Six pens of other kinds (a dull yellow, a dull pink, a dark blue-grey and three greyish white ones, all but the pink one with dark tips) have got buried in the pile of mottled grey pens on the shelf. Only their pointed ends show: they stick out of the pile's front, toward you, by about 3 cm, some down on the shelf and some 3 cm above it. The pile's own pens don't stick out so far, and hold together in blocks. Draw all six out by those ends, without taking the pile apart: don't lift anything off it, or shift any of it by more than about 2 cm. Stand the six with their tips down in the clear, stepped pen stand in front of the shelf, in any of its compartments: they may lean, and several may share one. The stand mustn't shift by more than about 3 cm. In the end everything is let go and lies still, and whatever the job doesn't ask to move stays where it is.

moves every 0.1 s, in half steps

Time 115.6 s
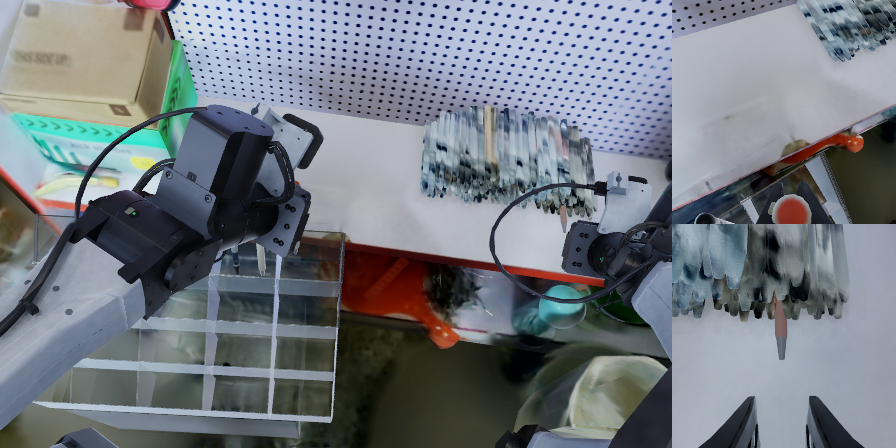C562 R594662334509577563599501485025 L495629330544569557584491447008

R500504510 L500488504
R500504508 L502492504
R498506506 L502496502
R498506504
R498506504
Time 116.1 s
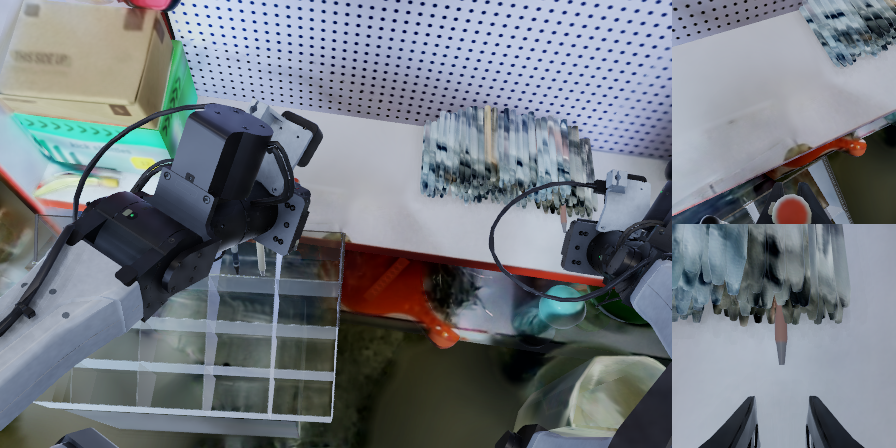C562 R594662334509577563599500485025 L495628330543568559585492447008

hold
hold
hold
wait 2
R503518522 L502520500
R504534544 L500544500
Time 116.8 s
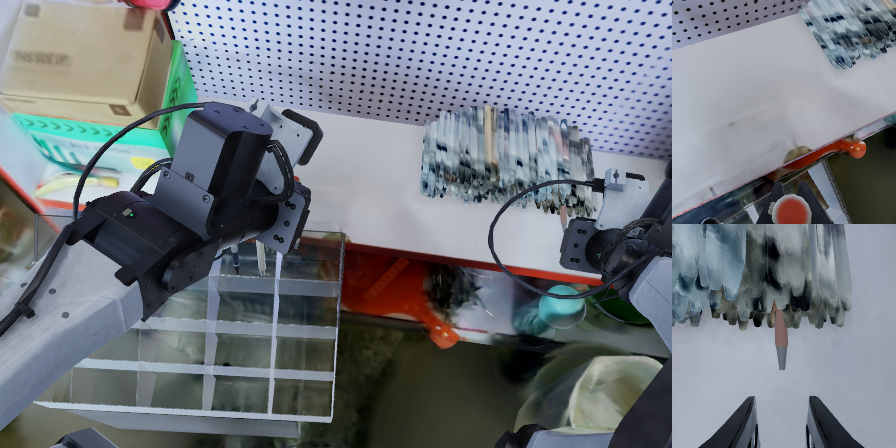C562 R594663335509577563599501484025 L495628331544568559585492447008

R506544552 L500568498
R508538550 L498590496
R512522540 L500590498
R514512535506502496500 L500586502
R509508526 L500578500
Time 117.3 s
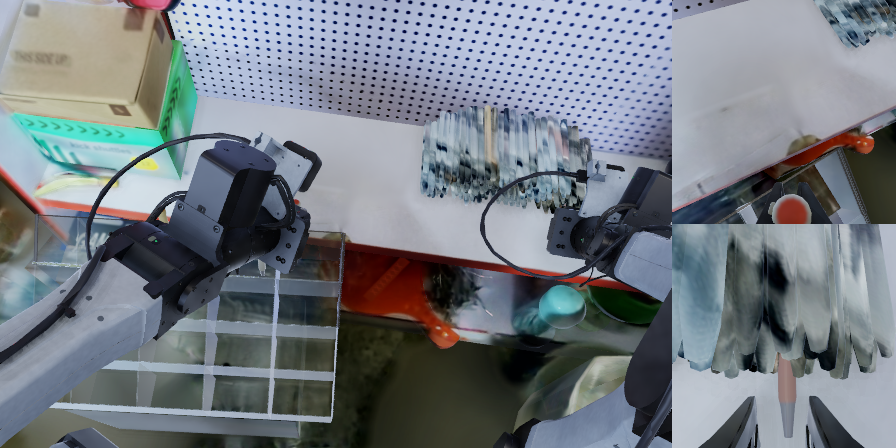C562 R595672344508578562599501485025 L495640330543568559585492447008

R507508518 L502570500
R504506510 L500562500
R502502504 L500556500
L500546498
L498540496
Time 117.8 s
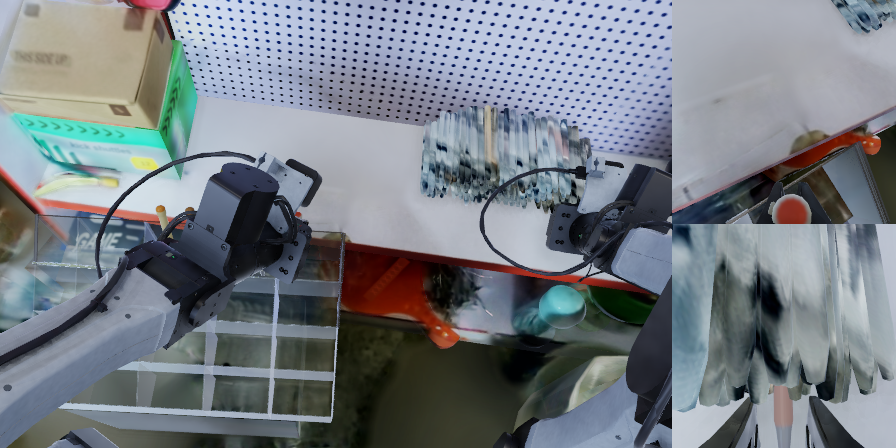C562 R596673346510577563599500485025 L495649331544567560584492447008

L498536494
L496536492
R500502500500500500474 L494536490494502502521
R500502498500500500474 L493534488494502504521
R500502498500500500491 L491532488494500504516
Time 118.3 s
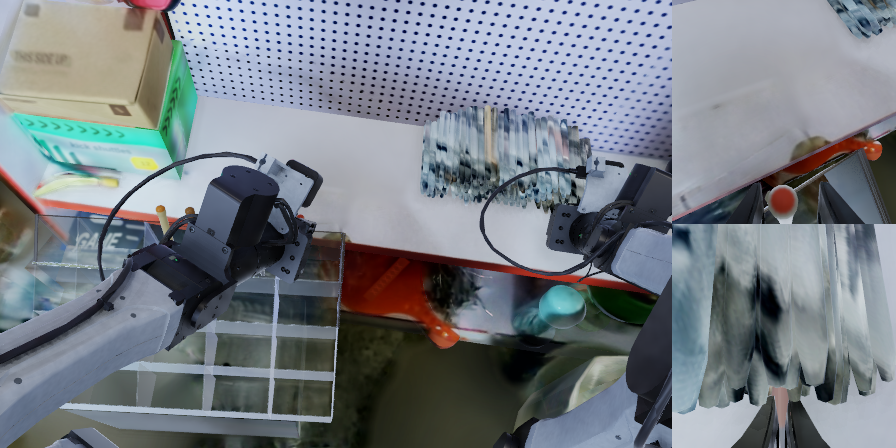C562 R596672346510577563599500484007 L496650332545565561584492447027

R500502498498500502494 L491532488494500504500
R500502498498500502494 L491534486492500504500
R500502498498500502494 L491534486492500504500
R491506470496496504494 L487504483492500504500
R483510441494492506494 L485466481
